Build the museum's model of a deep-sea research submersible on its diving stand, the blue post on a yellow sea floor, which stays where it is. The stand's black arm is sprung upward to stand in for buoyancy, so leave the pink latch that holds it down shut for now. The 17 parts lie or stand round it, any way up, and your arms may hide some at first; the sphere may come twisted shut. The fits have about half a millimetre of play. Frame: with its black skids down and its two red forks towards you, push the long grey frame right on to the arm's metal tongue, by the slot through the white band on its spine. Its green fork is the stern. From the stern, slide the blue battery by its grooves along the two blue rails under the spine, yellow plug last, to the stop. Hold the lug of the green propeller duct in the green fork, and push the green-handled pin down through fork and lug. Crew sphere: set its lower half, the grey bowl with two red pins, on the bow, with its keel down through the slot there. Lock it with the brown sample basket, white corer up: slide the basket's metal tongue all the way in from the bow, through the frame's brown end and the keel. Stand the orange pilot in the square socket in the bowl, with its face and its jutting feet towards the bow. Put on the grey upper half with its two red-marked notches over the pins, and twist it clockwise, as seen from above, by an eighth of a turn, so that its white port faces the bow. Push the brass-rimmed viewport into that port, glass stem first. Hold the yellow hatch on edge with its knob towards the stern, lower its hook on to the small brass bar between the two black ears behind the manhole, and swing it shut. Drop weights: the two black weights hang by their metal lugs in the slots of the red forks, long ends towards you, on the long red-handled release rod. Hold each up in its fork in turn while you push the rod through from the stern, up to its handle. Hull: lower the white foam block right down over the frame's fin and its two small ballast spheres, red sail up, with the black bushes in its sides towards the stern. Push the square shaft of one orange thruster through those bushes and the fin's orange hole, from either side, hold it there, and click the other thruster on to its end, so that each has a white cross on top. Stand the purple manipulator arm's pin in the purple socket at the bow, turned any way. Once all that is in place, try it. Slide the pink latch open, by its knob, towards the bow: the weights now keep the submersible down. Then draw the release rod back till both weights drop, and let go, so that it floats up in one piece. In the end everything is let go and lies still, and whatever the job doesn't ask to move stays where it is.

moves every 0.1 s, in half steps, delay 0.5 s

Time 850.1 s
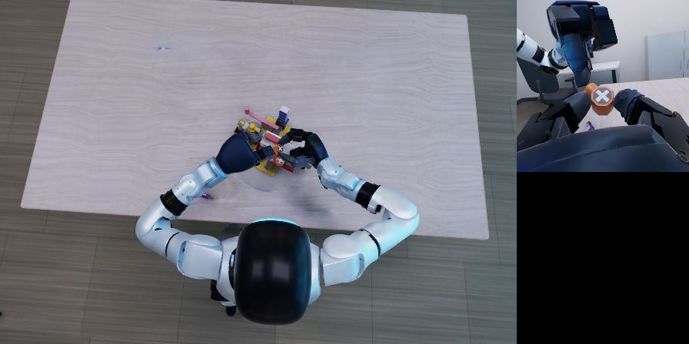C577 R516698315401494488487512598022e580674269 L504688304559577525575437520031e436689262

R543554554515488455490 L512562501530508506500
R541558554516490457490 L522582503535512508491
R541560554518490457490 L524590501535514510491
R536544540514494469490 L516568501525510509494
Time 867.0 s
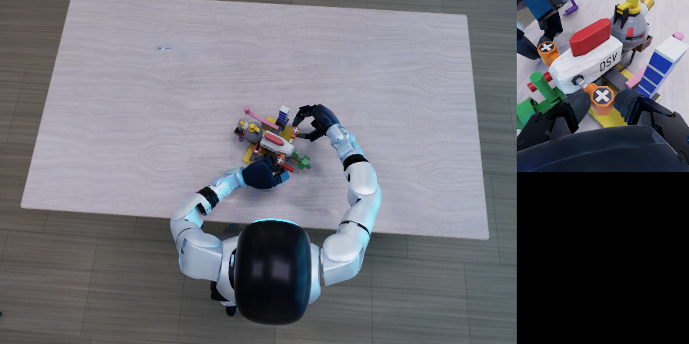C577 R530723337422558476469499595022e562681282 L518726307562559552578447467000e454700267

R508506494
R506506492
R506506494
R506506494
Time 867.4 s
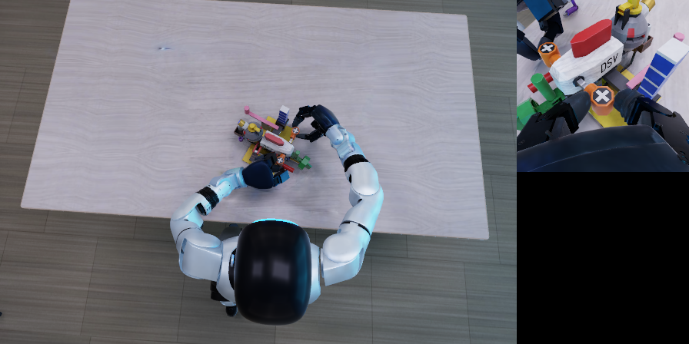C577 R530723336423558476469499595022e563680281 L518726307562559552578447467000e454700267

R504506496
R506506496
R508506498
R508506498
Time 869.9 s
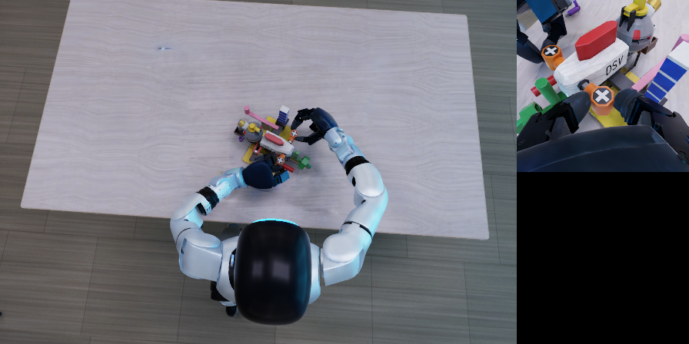C577 R529723334423559476469499595022e566679281 L518726307562559552578447467000e454700267

R508504500
R508504500
R510506501
R510504501
R508504500
R504504496
R506504496
R506506496
R506506496
R506506496
R508504498
R508506498
R508506498
R508504500
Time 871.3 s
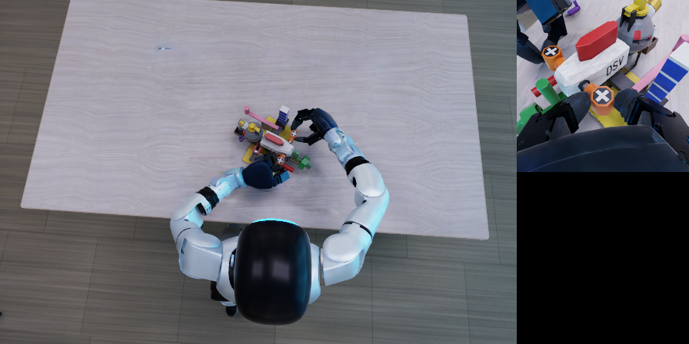C577 R528724334423559476470499595022e566679280 L518726307562559552578447467000e454700267

R508506498
R510506499
R508504500
R510504499
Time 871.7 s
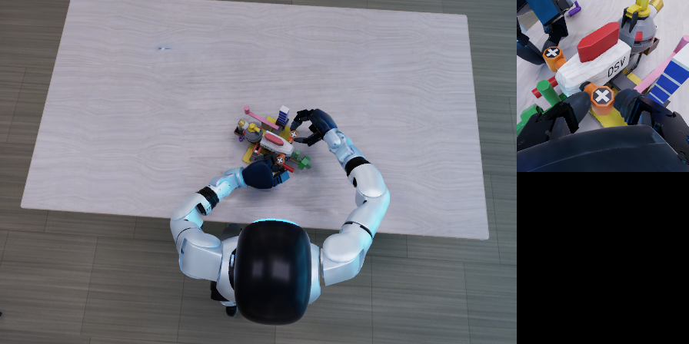C577 R528724334423559476470499595022e566679280 L518726307562559552578447467000e454700267

R508504500
R510506499
R510506499
R510504499
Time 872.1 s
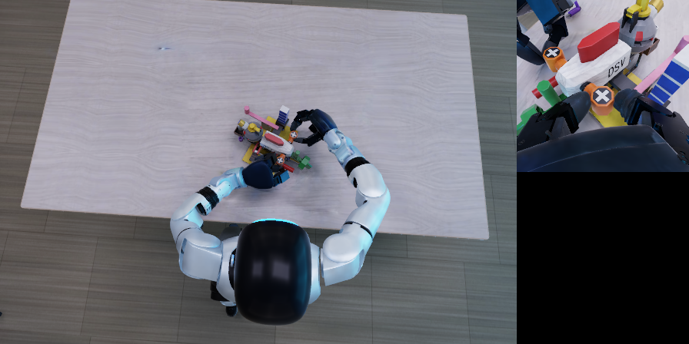C577 R528724333423559476469499595022e566679280 L518726307562559552578447467000e454700267

R508504500
R510506501
R510504501
R510504501
R508504500
R510504501
R508504500
R508504500
R510504501
R510506501
R510504501
R508504502
R508504500
R510504501
R508504502
R510506501 L500500502
R508506500
R506504496 L502500502
R506504496 L502500504
R508506498
R508506500
R508506500
R508506498
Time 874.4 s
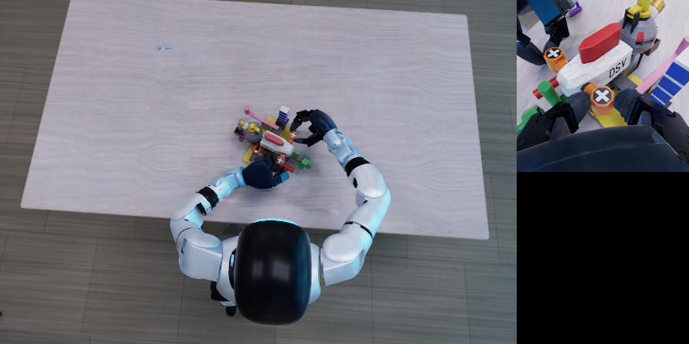C577 R528724333423559476469499595022e567679280 L518726307562559552578447467000e454700267

R506504498
R508504498
R508506500
R508506500
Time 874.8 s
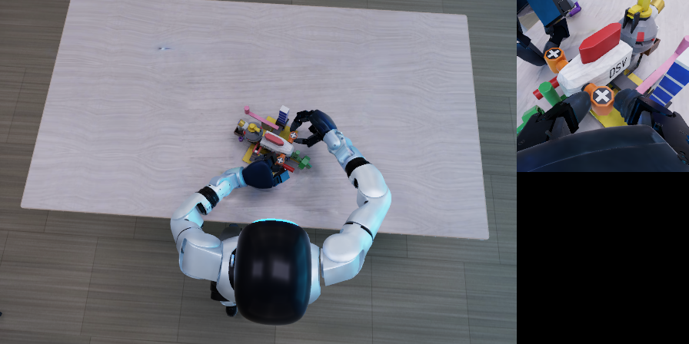C577 R528724333423559476470499595022e567679280 L518726307562559552578447467000e454700267

R508506500
R504504498
R504504496
R504504498
R508506500
R508506500
R506504498
R504504496
R506504498
R508506500
R508506500
R508504498
R504504496
R504504498
R508506500
R508506498
R506506498
R504504496
R506506496
R506506496
R504506494
R506506494
R504506494
R506506494
R504506494
R506506494
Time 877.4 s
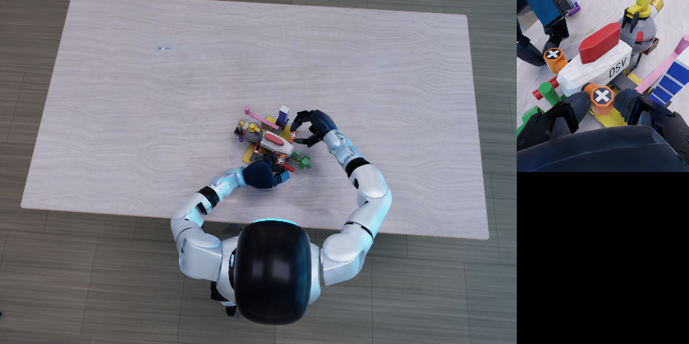C577 R528724333423559477471499596022e567679280 L518726307562559552578447467000e455700267

R504506496
R504506496
R506506496
R506506496
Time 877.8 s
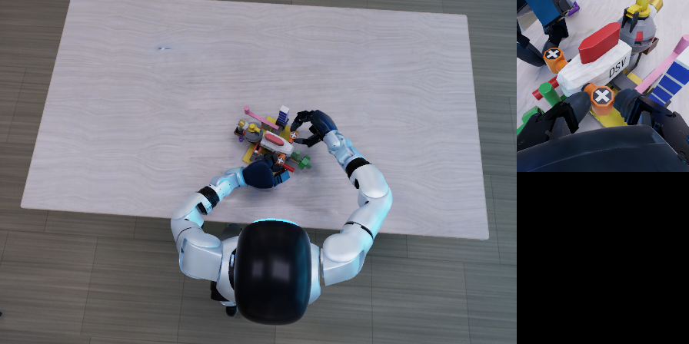C577 R528723333423559478471498596022e567679280 L518726307562559552578447467000e455700267

R506506496
R504506496
R504506496
R504506496
R506506496
R506506496
R504506496
R504506496
R504506496
R504506496
R504506496
R504506496
R504506496
R504504496
R504504496
R502504496
R502504496
R502502496
R502502496
R500504494
R500504494
R500504494
R500504494
R500504494
R500504494
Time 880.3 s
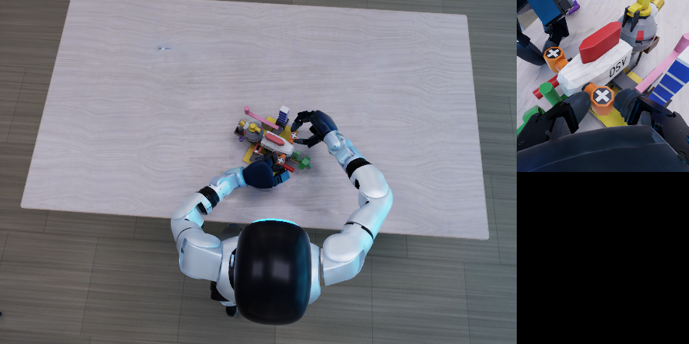C577 R529724333423560478471498596022e568678280 L518726307562559552578447467000e455700267

R500504496
R500504496
R500504494
R502504496 L498500502
R502502498 L498500500
R502504500
R502502502 L498500498
L496500498
L498500498
hold
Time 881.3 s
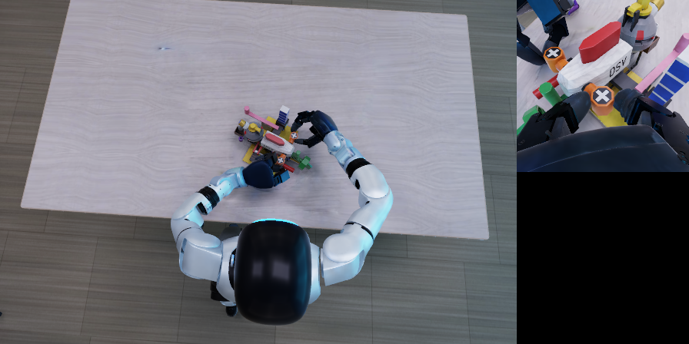C577 R529724333423560478471499596022e568678280 L518726307562559551578447467000e455700267

hold
hold
hold
hold
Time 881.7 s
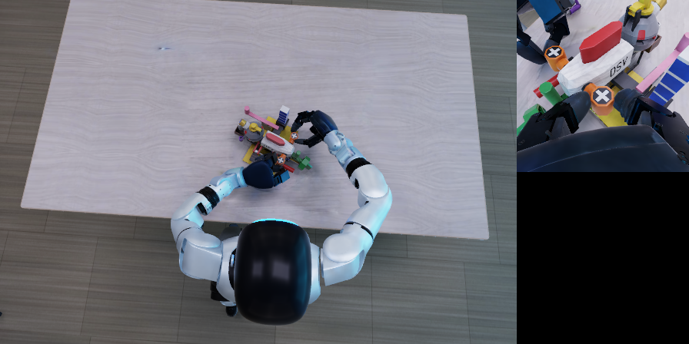C577 R529724333423560477470499596022e567679280 L518726307562559552578447467000e455700267

hold
hold
L498500498
R500500502 L498500496
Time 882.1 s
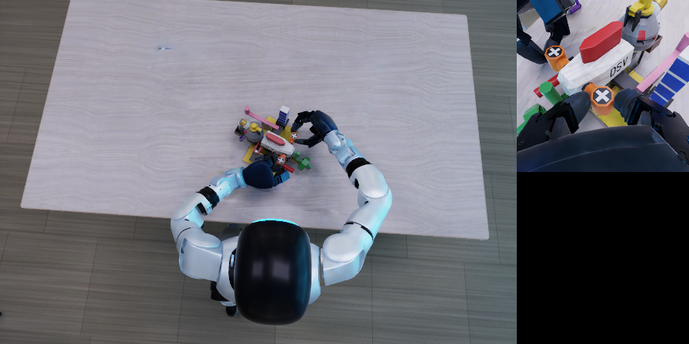C577 R529724333423560476470500595022e567679280 L518726307562559552578447467000e454700267

R498500504 L496500494
R498500504 L496502492
R496498504 L498502492
R494496504 L498502492
R494496502 L498502494
R496496502 L498504496
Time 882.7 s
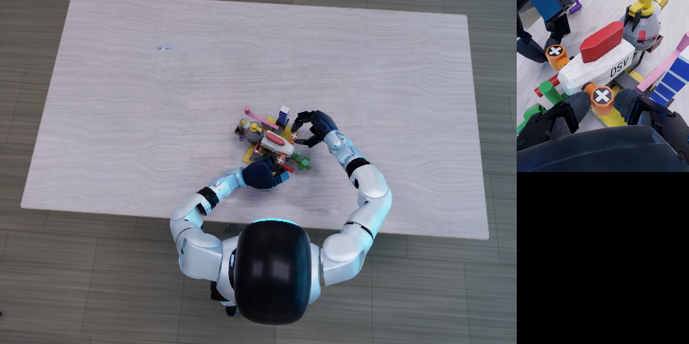C577 R529724333424560476470500595022e567679280 L517726307562559553578447467000e454700267

R496496504 L500504496
R498498504 L500504496
R496498504 L500504496
R496496502 L500504496
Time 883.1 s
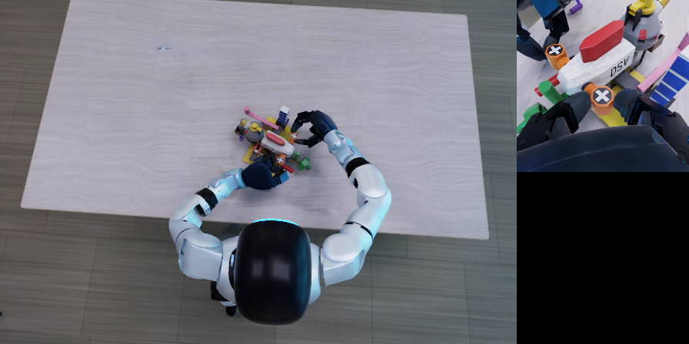C577 R529724333424560475470501595022e567679280 L517726306562558553578447467000e453700266

R496496502 L500504496
R496496502 L500504496
R498496504
R498496504
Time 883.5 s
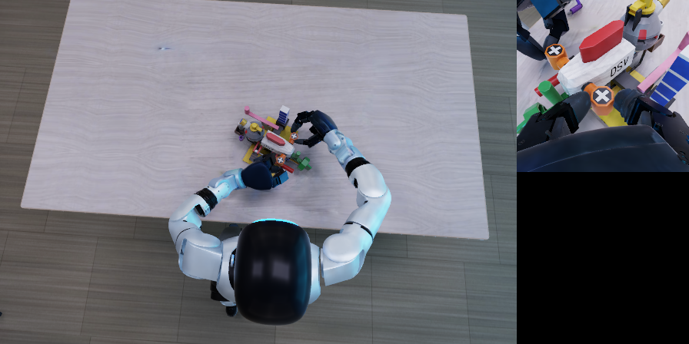C577 R529725333424560475470501595022e567679280 L517726306562558553578447467000e453700266

R498498504
R500498504
R498496504
R496496502
